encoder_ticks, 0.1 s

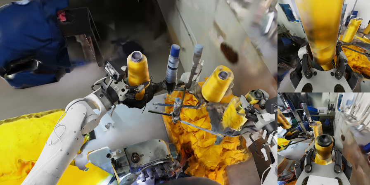R joints -84 -84 135 -124 -50 -37 50, 441 -421 389, 99 13 -5, 13 -99 0, 47. L joints 25 -76 -31 -59 39 -26 3, 612 -86 368, 47 -89 0, -89 -47 0, 73. Camera 167 18 1061, 48 -11 -87, -22 -98 0
1096,1088,3579,636,1479,1624,2622,47,2331,1188,1700,1377,2497,1747,2087,73

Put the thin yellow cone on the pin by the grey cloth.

1080,1062,3579,662,1439,1587,2569,2,2343,1170,1714,1423,2523,1732,2133,33
